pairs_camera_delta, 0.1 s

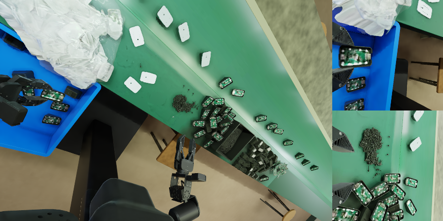R 112 141 814, 19 -88 43, 79 40 47, 57. L -425 -61 572, 16 -7 98, -52 84 15, 42. Camera 714, 35 36 -86

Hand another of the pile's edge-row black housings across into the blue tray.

R: position x=+7 y=+12 z=+15 rotation rx=-1.7 ry=-1.7 rz=+3.1 grip=-1 | L: position x=-24 y=-12 z=+7 rotation rx=+0.7 ry=-0.3 rz=-1.2 grip=-42
